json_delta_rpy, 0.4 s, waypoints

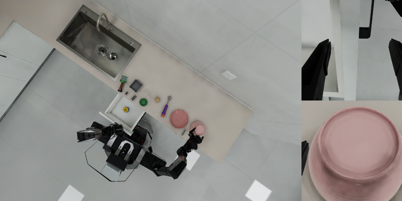R 454 -488 104, 84 -32 -44, -36 -93 0, 93. L 131 175 12, 7 -1 -100, -99 10 -7, 51. Camera 422 -28 1478, 5 3 -100, 49 -87 0

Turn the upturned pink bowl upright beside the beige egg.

{"right": {"position": {"x": 10.9, "y": -3.4, "z": -25.3}, "rotation": {"roll": 0.5, "pitch": 1.2, "yaw": 0.1}}, "left": {"position": {"x": 0.0, "y": 0.0, "z": 0.1}, "rotation": {"roll": 0.0, "pitch": -0.1, "yaw": 0.0}, "grip": 0.54}}
